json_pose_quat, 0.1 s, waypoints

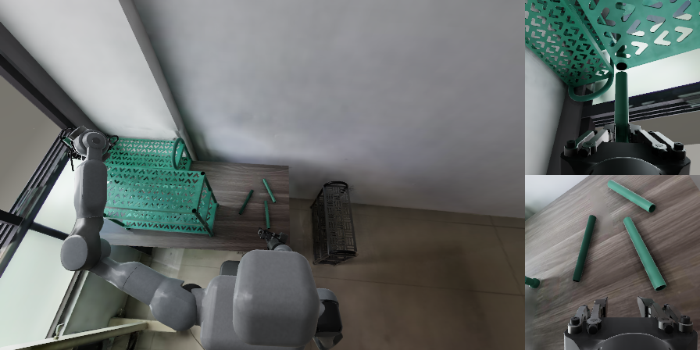R 380 -19 90, 59 32 -74, -14 -86 -49, 43. L 549 781 556, 30 67 -68, -91 41 0, 18. Camera 25 -3 1383, 48 0 -88, 4 -100 2
{"right": {"position": [0.380, -0.019, 0.090], "rotation": [0.220, -0.922, 0.146, -0.284], "gripper": 0.043}, "left": {"position": [0.549, 0.781, 0.556], "rotation": [0.337, -0.497, 0.769, 0.220], "gripper": 0.018}}

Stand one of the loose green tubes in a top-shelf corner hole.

{"right": {"rotation": [0.220, -0.921, 0.147, -0.285], "gripper": 0.042}, "left": {"position": [0.549, 0.786, 0.548], "rotation": [0.315, -0.504, 0.776, 0.211], "gripper": 0.000}}
